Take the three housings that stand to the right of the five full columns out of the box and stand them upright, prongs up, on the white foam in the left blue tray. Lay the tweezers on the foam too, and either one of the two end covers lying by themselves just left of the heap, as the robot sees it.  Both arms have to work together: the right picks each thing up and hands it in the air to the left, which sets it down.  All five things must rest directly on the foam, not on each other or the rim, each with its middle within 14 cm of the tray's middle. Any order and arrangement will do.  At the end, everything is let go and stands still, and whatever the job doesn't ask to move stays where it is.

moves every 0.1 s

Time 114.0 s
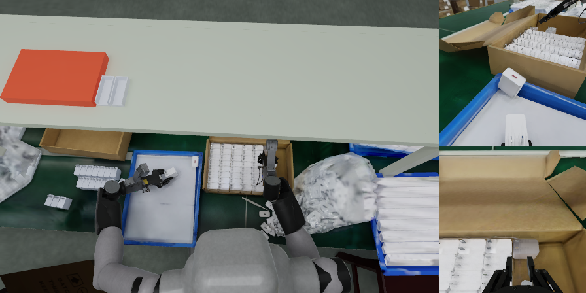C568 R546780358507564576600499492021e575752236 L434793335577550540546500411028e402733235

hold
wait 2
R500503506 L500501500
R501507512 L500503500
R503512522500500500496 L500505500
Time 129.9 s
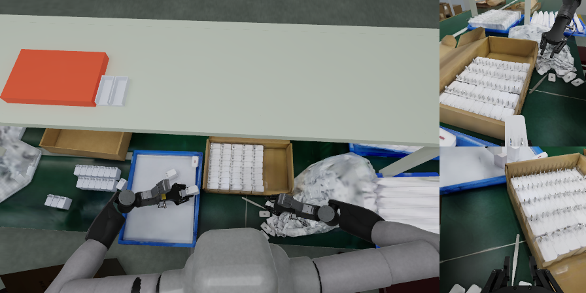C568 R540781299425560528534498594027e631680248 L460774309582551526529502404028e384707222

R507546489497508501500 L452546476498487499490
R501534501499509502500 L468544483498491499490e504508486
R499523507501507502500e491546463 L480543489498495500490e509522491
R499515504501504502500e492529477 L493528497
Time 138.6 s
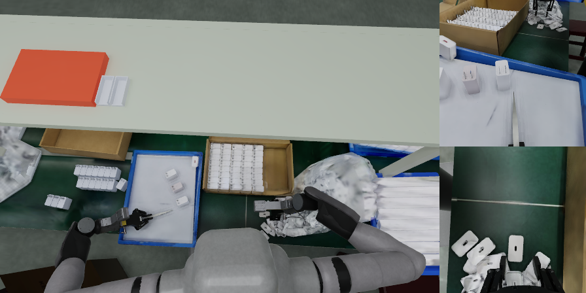C568 R545793292466594500501500600038e627707244 L416796287577559524530500405007e383703215

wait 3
R498506499500501500500 L499501501
R495511499500502500500 L499503500
R491519497500503500500 L500505500
R488524497500504500500 L500506500
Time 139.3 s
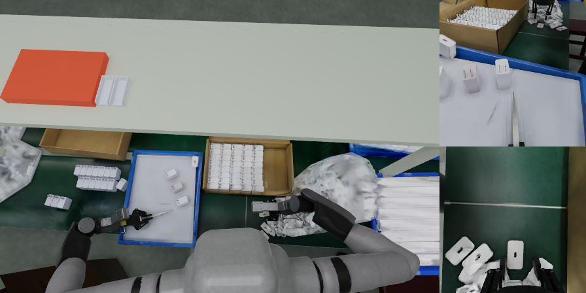C568 R543798292467594502504499600038e625711243 L416797287577559524530500405007e383704215

R489519496499503501500 L500506500
R492513497499502501500 L500506500
R497508499 L500505500
R499507499 L500504500
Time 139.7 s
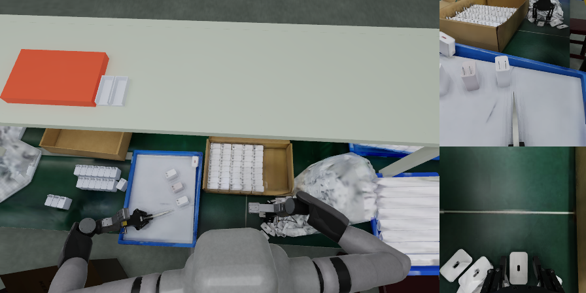C568 R540803291466594502506500600038e623716243 L416799287577559524530500405007e384706215

R501506500 L500503500500500500519
R500505499 L501502500499500500519e498498505
R500503500500500500462 L501501500500500500516e498496506
R501504499500501499462 L499500500
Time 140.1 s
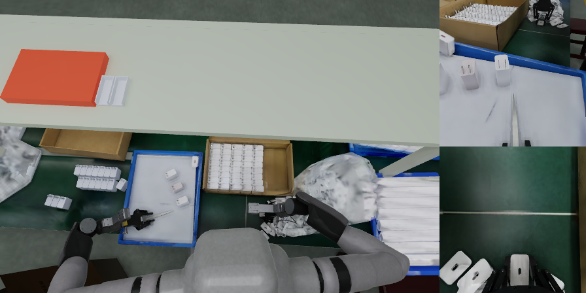C568 R539804291465594502506500600025e622717243 L416799287577559524530500405025e383704216

R502503500500501499474 L498491500
R502503500500500499476 L497483500
R502497499500500499476 L508469499501499500500
R502490497500500500476 L520460498503498501500
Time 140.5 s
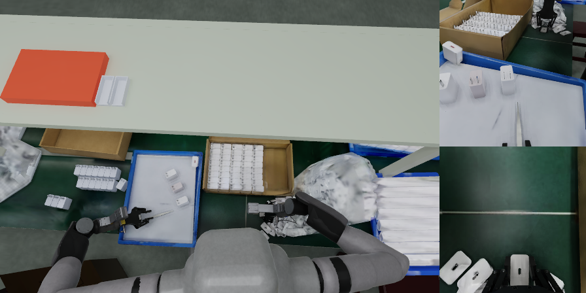C568 R539803291466594502506500600025e622717243 L417790289576558529533503406025e381694217

R495474494 L540461495505497501509
R489462493 L556467493506496501509
R473458502499507505490 L566473492505496501513
R462460513498514511490 L566474496506495501508
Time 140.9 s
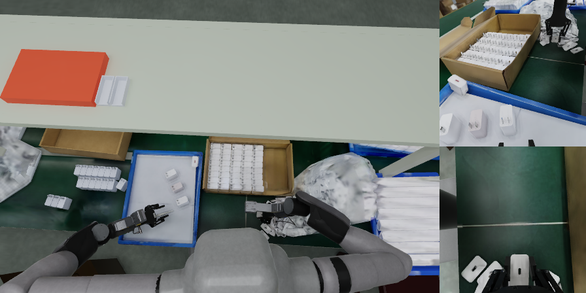C568 R533790290462593503513503599025e622717242 L438777291571557541540515410038e379672226

R456467524499519516490 L566479504508494501512
R456475528498522517490 L567484510509493500508
R457479527496523518490 L569487514510492499512
R457479528496523519490 L570488517511492499508
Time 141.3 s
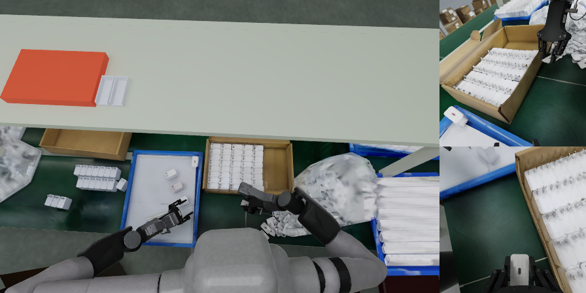C568 R515780301444582514541512591025e610732237 L463773295565553555547529417051e380681221

R459480527497522518490 L569488518510492499512
R460481525497522517490 L568487519510491498508
R466484519496518514490 L559487517509492498509
R472487515497514512490 L551489513507494497505
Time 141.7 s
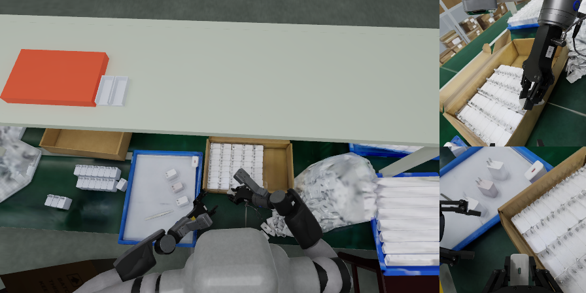C568 R501773310434570528560526576025e591746229 L486770302557546568555540427063e388713209

R482491511498509508490 L535492508505497498505
R489495506498506506490 L523496504503498498500
R496498503499503503490 L510499502
L504500500
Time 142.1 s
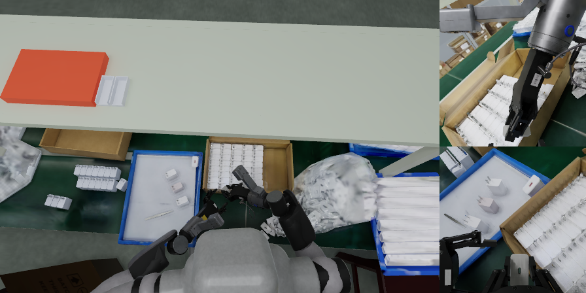C568 R497771312431566532563531571025e583749226 L494768304556542571558542430066e395723208

hold
hold
hold
hold
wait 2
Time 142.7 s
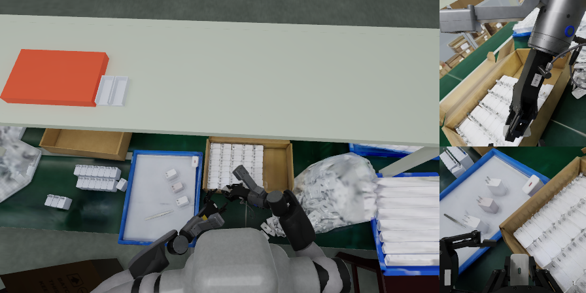C568 R497771312432566532563531571025e583749226 L494768304556542571558542430066e395723208

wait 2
L504503503
L507505506
L511508512
L514510515
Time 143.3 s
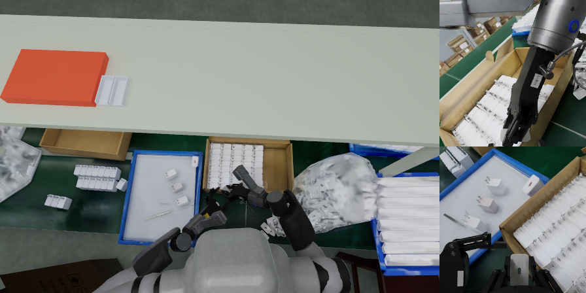C568 R497771312432566532563531571025e583749226 L497771307556543571557542430066e398727210

L512507513500499501496
L508504509
Re506498504 L506501505
Re507498504 L503502503
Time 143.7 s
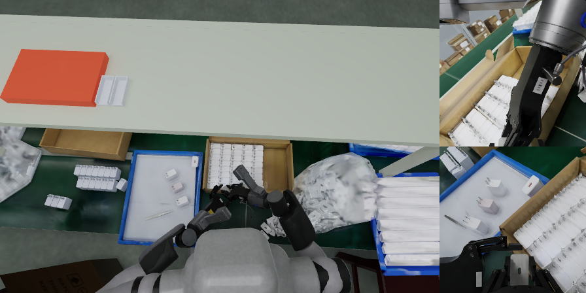C568 R497771312431565532563532571025e584749227 L500773311555543572558542430063e402732212

L502500501500501500460
L501500500500501500460
L500499500500500499460
L501499499500500499460
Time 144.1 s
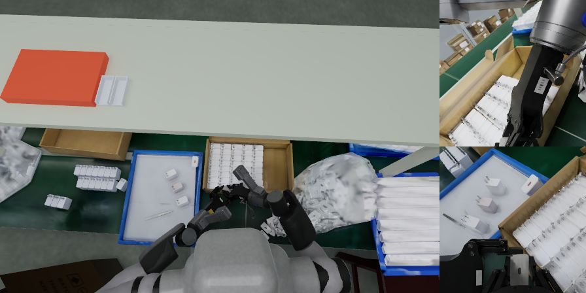C568 R497771313432566532563531571025e585749227 L500773311555543571557542430047e402732212

R499499500500500500514 L501499499500500500460
R499499500500500500513 L501499499500500500460
R500500500500500500512
hold
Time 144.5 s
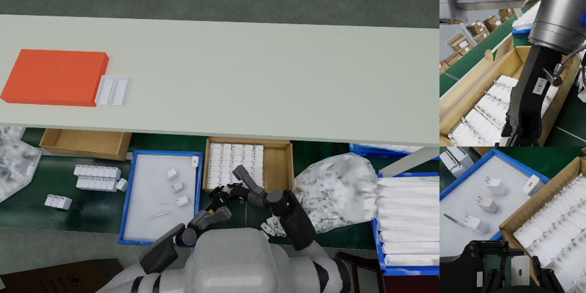C568 R497771312432566532563531571037e585749227 L500773311555543571557542430047e402732212

hold
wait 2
R506495497
R511489495
R527482498 L493500497
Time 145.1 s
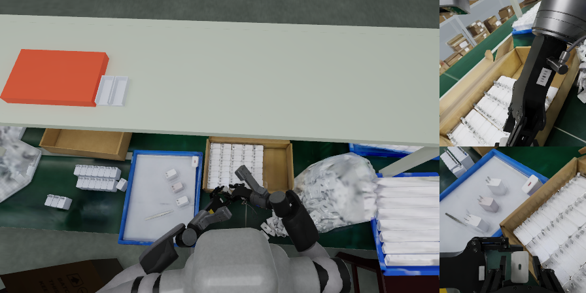C568 R500768311431565532563532571038e588747227 L500773310555543571558542430047e401731212

R541478503e535484501 L485500494
R546483512e539481506 L464502492497501498490
R544490519 L448503492495501497490
R531494515 L434506496493501497490
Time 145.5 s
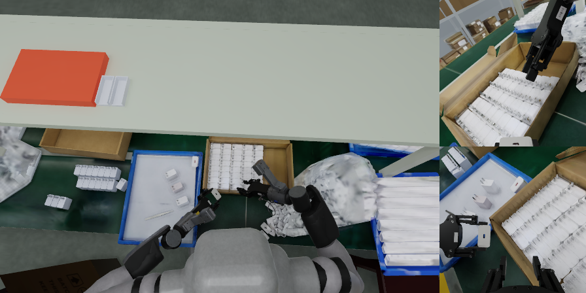C568 R515762315431565531563532571038e599741228 L486772307559543568559535427047e392718210

R521496512 L431506498490502496490
R509498505 L426508501490502497490
R504500503e512492504 L426508501490502497490e479439516
Re513491504 L426509500489502496490
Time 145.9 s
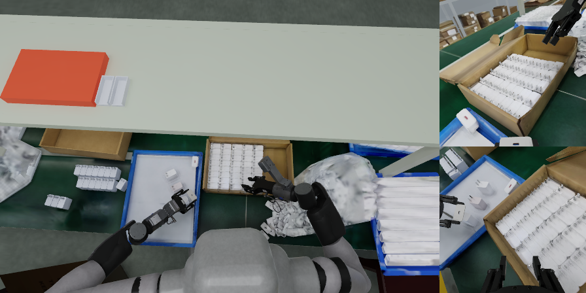C568 R519761317431565532563531571038e603739230 L459774307565547560559517421047e381695214

R502502500 L426508500490502496490
L426512502490502497490
L427516504490501497490
Re511491504 L438528513494500498490
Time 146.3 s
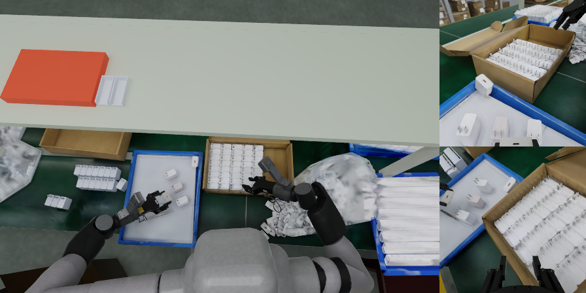C568 R519761317431565532563531571038e605737230 L432780305571551549556501417047e380689218

Re514489505 L450540520498499499490
R502502500 L467539524501496498490
L477534524502497499490
L488524515
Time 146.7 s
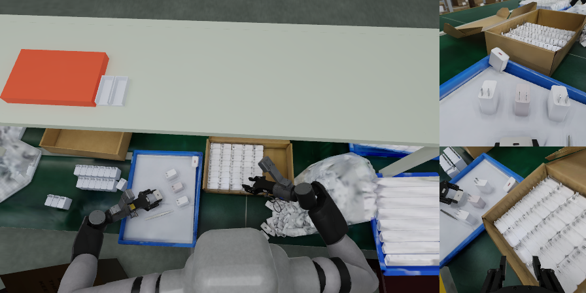C568 R519761317432566532563531571038e608735231 L420795311571551549557499418047e387713215

Re514487506 L494516510
Re517484507 L497509504
R502502500 L498506502
L498503502500500500514
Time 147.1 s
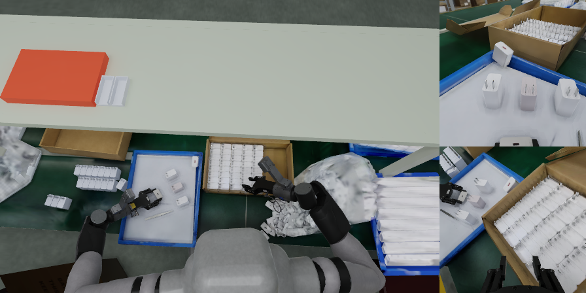C568 R519761317432566532563530571038e611732233 L420799313571550550557500418047e389718217

L499501501500500500514
L499500501500499500512
hold
hold
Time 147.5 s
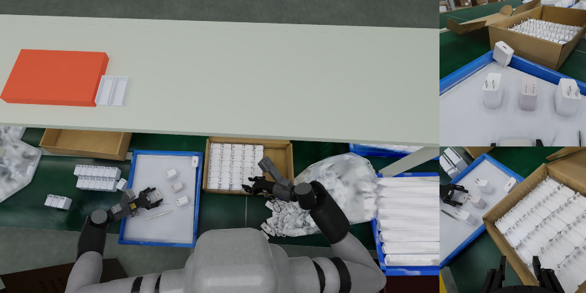C568 R519761317432566532563531571038e611732233 L420799313571550550558500418059e390718217

L498499501
hold
hold
hold
L498491499
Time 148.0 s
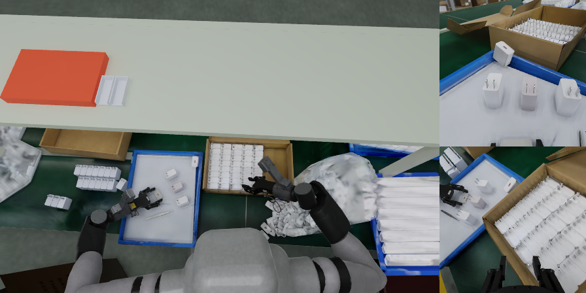C568 R519761317432566532563531571038e612731233 L419798313571550550558499419059e389716217

L497483498
Re511488505 L488467492
Re514485506 L479456486
R503502500 L472460482
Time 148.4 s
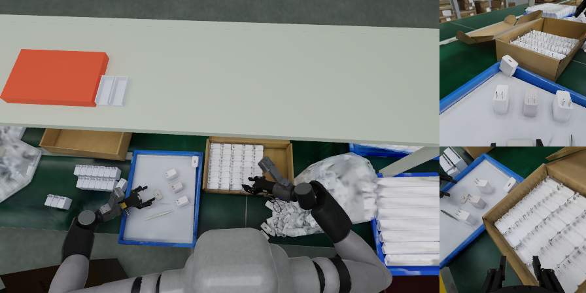C568 R519761317432566532563531571038e615729235 L413784311570549552559500419059e384704215

L472470480e488459497
L479483483e494473499
Re511487506 L487489489
Re511487506 L495497493
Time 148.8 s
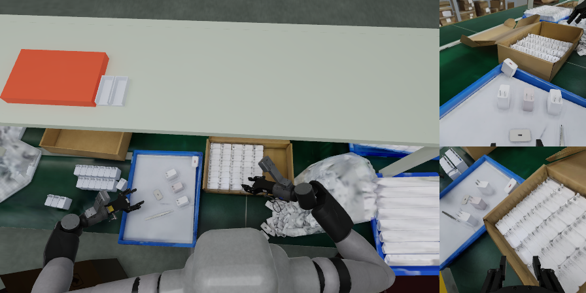C568 R519761317432565532563531571038e616727235 L405776306570550551558500419059e381693214

R501502500 L499501496
L501502498
L501501498
hold
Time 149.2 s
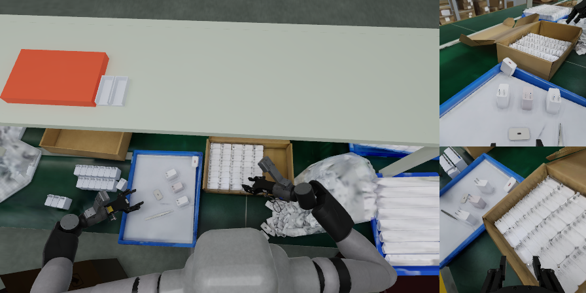C568 R519761317432566532563531571038e617726236 L405776306570550550558500419059e380692215

hold
hold
hold
hold
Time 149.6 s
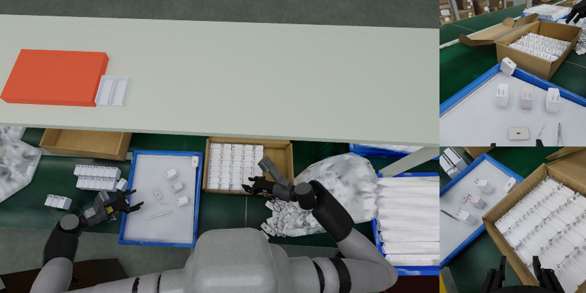C568 R519761317432566532563531571038e617726236 L405776305571550550558500419059e380692215

hold
hold
hold
hold
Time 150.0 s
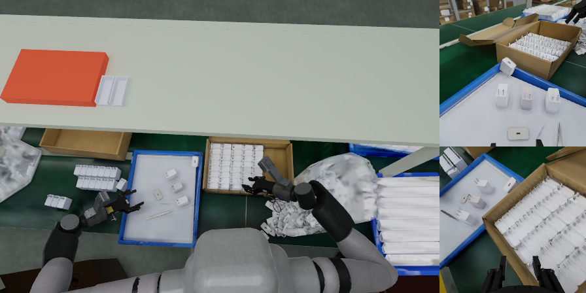C568 R519761317432566532563531571038e617726236 L405776305571550550558499419059e380692215

hold
hold
hold
hold
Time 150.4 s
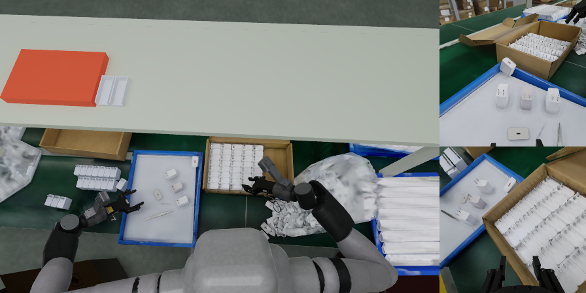C568 R519761317432566532563531571038e617726236 L405776305571550550558500419059e380692215

hold
hold
hold
hold
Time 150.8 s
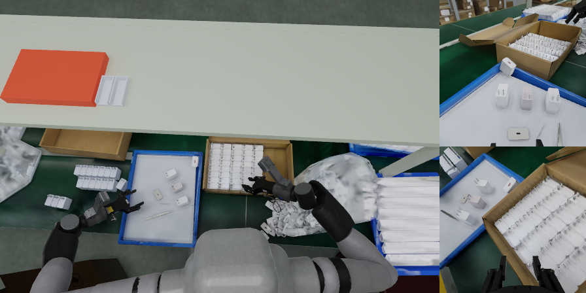C568 R519761317432566532563531571038e617726236 L405776305571550550558500419059e380692215

done
